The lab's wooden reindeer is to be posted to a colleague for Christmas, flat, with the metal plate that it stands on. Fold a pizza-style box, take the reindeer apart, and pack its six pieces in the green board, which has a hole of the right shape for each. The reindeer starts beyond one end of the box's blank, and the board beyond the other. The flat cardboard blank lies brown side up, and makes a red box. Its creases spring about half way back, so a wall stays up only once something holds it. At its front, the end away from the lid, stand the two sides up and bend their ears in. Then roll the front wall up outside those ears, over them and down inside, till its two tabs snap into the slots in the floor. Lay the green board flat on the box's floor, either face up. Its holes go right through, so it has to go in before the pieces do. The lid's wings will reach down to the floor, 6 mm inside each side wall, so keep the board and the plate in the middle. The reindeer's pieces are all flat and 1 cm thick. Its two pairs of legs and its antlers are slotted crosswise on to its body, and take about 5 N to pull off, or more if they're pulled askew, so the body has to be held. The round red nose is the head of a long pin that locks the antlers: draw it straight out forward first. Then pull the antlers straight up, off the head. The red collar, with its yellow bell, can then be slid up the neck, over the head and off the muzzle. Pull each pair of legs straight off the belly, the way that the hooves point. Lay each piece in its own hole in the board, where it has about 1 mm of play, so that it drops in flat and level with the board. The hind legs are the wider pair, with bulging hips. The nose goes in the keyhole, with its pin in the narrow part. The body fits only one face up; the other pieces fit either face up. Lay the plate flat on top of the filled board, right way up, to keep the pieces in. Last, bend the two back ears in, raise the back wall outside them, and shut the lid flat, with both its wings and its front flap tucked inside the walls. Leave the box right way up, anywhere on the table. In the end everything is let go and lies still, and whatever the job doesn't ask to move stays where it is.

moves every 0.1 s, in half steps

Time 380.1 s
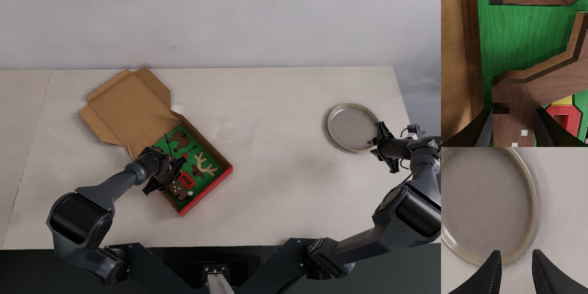C568 R634720342496590542532541415026 L462735314501600500573499568035

R510508488498516514500
R510508490498514512500
R510508490498516512500
R512510488498516514500
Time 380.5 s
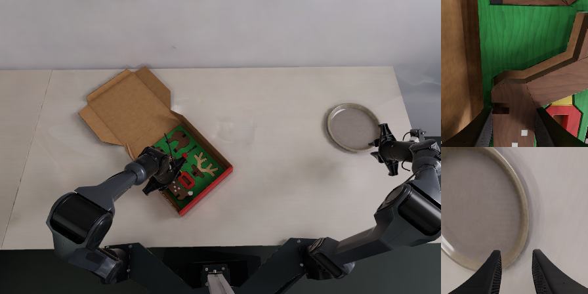C568 R635722341494591542523542412026 L462735314501600500573499568035

R512510488498516514500
R510508490498514512500
R505502493499510508500
R503498494499504506500
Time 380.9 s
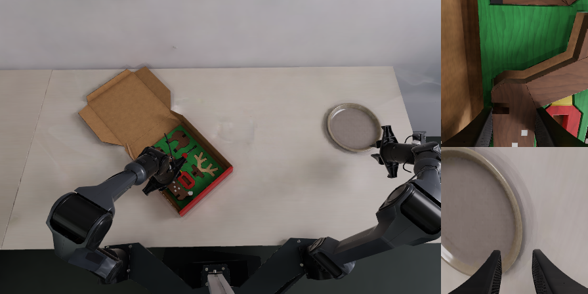C568 R636723340493591542516542411026 L462735314501600500573499568035

R501498494
R501498494
R501496496
R501496496
R501496496
R501496496
R501496496
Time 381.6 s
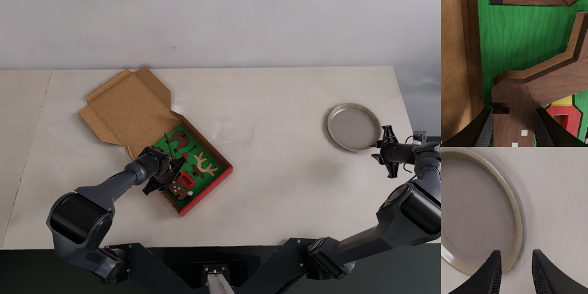C568 R637723340493591542515542411026 L462735314501600500573499568035

R501498496
hold
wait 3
L498506502
L496512501498502502490
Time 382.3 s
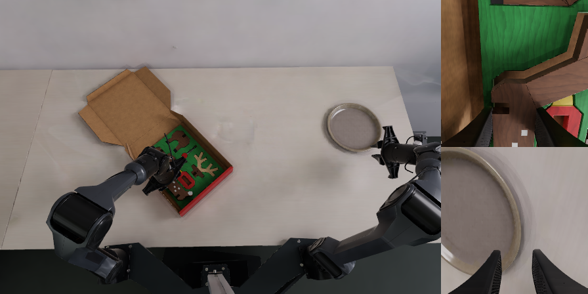C568 R637723339492591542515542411026 L462735314501600500573499568035

L496512501
L498510502
L499510504
L501512504
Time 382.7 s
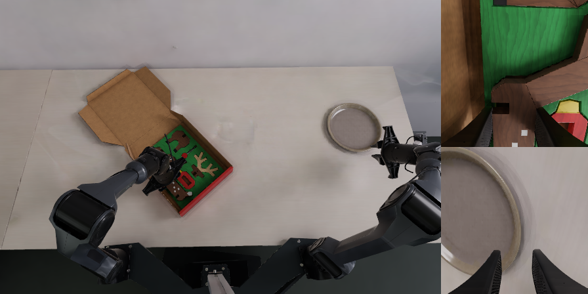C568 R637723339492591542515542411026 L461737314500600499573501569035

L502514502
L500510500
L498508498
L498506498
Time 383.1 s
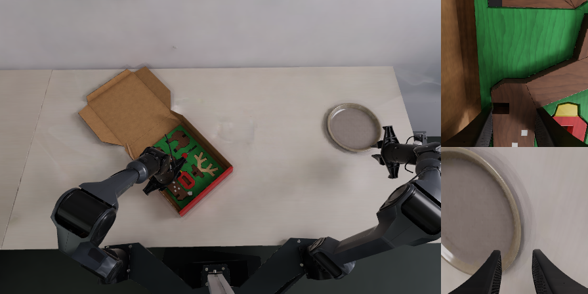C568 R637723339492591542515542411026 L462737314501600499573500568035

L498506498
L498506498
L498506498
L498504498
L500504498
L500504498
L500504498
L498504498
L498504498
L500504498
L500504498500502502514
L500502498500502502506
L498502498500500500505
L495502493
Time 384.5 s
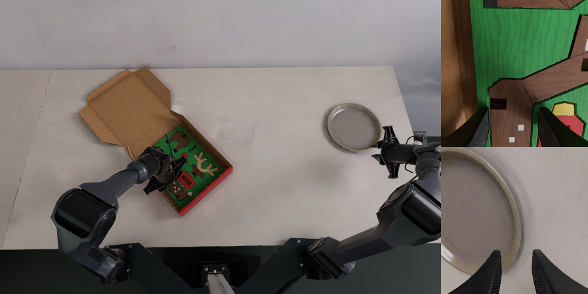C568 R637723339492591542515542411026 L462737315501600500574499568042

L497496495
L497494495
L497482495
L497470495
L497472495
L498476498
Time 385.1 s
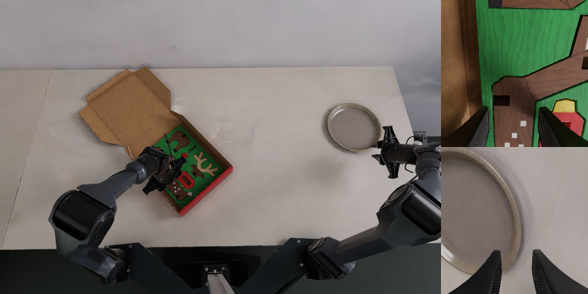C568 R637723339492591542515542411026 L462736314501600500573500568042

L500482500
L502482502
L502482502
L502484502
L502484502
L502484502
L502484502
L502484502
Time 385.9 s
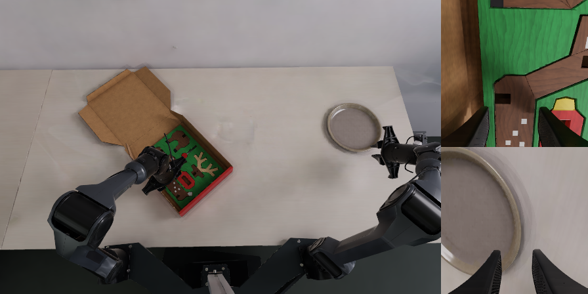C568 R637723339492591542515542411026 L462735314501600500573500568042

L502486502
L500492502
hold
hold
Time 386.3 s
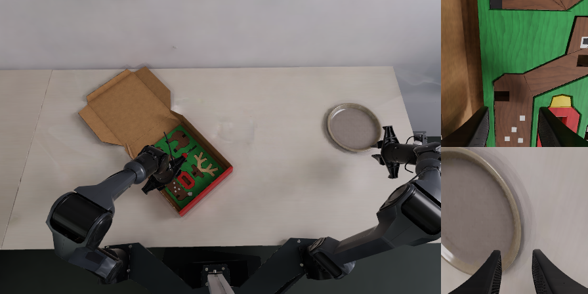C568 R637723339492591542515542411026 L462734315501600500574499568042

hold
R500524510500500500492
R499544518500500500492
R499542518
R500540520
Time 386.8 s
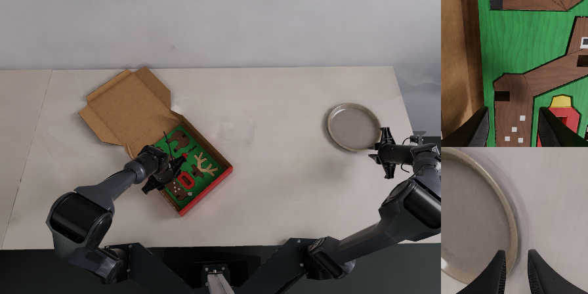C568 R637729341491591541512542410019 L462734315501600500573500568042

R496538520
R497536518
R495532515
R496526513
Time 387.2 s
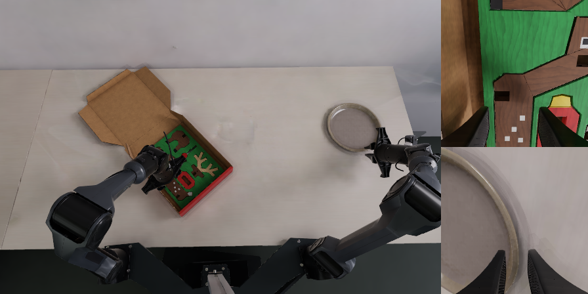C568 R637734343491591541512542410019 L462734315501600500573499568042

R494524511
R494516509
R497516508
R497516508
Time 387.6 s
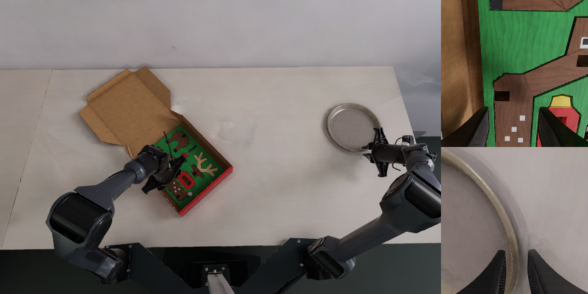C568 R636736344491591541512542410019 L462734315501600500573499568042

R496518509
R496518511
R496512509
R497506508
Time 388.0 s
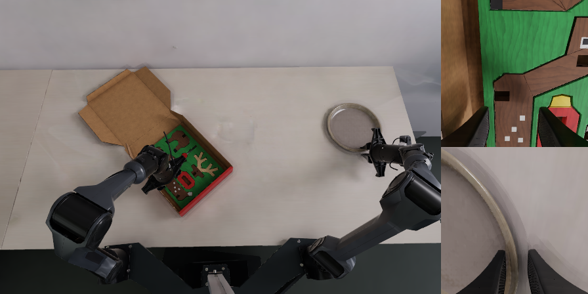C568 R636738345491591541512542410019 L462734315501600500573499568042

R499502506
R499502504
R499502504
R499502504
R499502504
R499502504
R497502504
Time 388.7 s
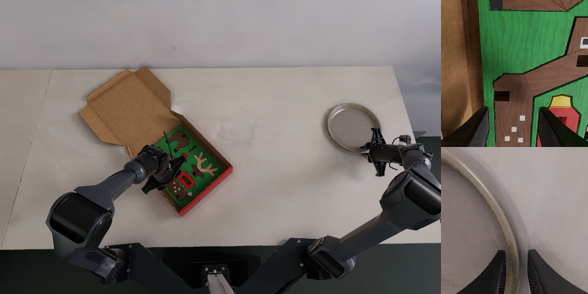C568 R636739346492591542513542410019 L462734315501600500573499568042

hold
hold
hold
hold
R498502498500500500482
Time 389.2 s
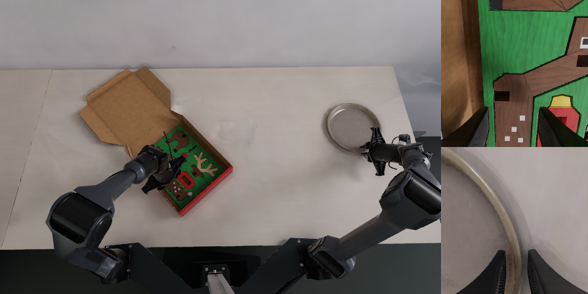C568 R636738346492590542514543411013 L462734315501600500573499568042

R498502498500500500482
R498502498498502500492
R497506493498502502493
R497506491497504504493
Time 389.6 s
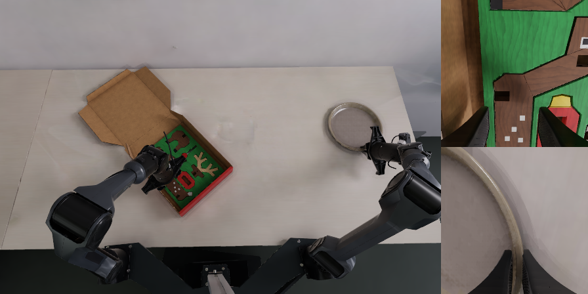C568 R636738347493590543516543411007 L462734315501600500573499568042

R497506491
R497506491
R497506491
R497506491
R497506491
R497506491
R497506493
R495504493
R495504493
R497504493
R497504493
R497504493
R497504493
R495478493 L500482500
R495450493 L500464498
R497428493 L500436498
R498414498 L498420498
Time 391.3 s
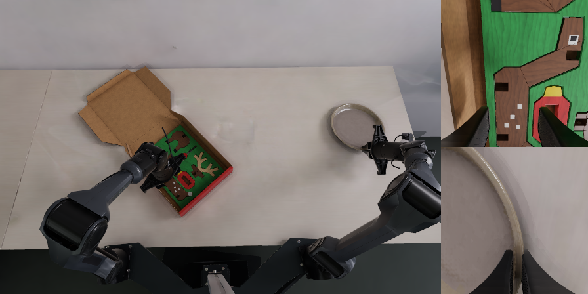C568 R635733345492591541511542410006 L462727315501600501574499567042

R492406501501492496494 L485418503502506502500
R483402503503488494495 L470424511503512505500
R460414505507482493495 L456456519507522505494
R438430507510478492495 L449482523509526506494
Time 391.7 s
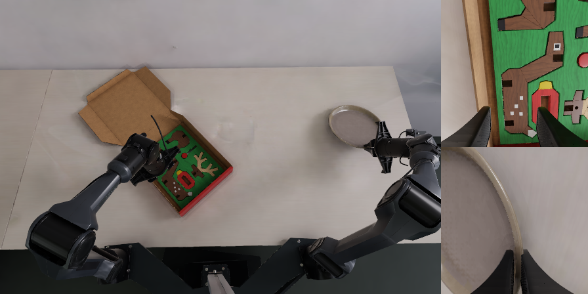C568 R630723343489592538514539409005 L457716317500600504578498562038

R422444504510476492496 L446500527509530506500
R442460504507480493496 L464506518506522503500
R442464504507480493496 L466508520508522503494
R437466503507478493496 L461508524510522502494
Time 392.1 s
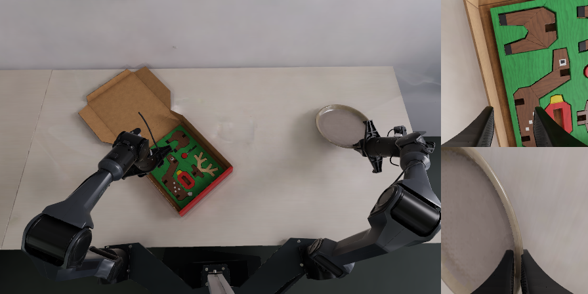C568 R619720342485592537521539411005 L450716320498600506585498552032

R421466500507474493496 L454510530514526502500
R442468506509478494496 L466508522510520502500
R442468506509480494496 L466508522509522504493
R436466505509478494496 L461508526511524504493
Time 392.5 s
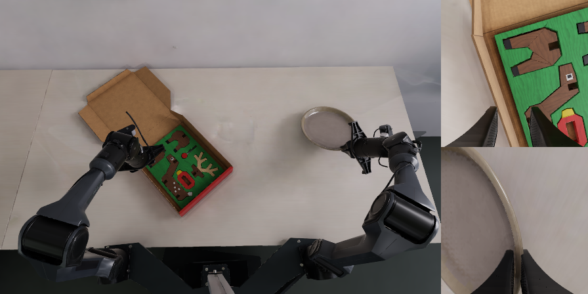C568 R608719340481592535529539413005 L444716324498599511591497542026

R422464502511476494496 L454508530513528504500
R442468506511480494496 L465506524512522502500
R442470506511480494496 L465506524510522502494
R436468507511480494496 L463508526512524502494
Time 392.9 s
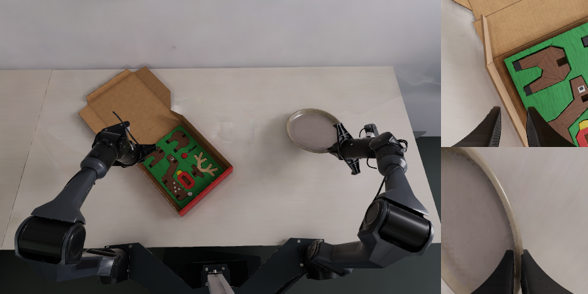C568 R596717338478592532538539416005 L436717328498598517595497530020

R422466506511478494496 L456510531512526502500
R444468508511482494496 L469510523510520502500
R444470508511482494496 L469510523510520502493
R436470507513482494496 L465514524508522501493
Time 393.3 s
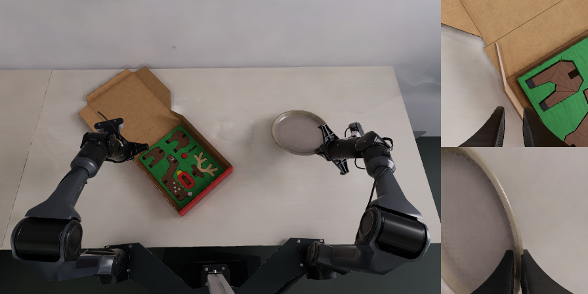C568 R585716336475592530546539420005 L430717332499597523598497517014

R422468504513478496496 L458516529510526502500
R442470508513482496496 L470514521508520499500
R442468508513482496496 L469512525510520500500
R432468506513480496496 L465512526510522502500
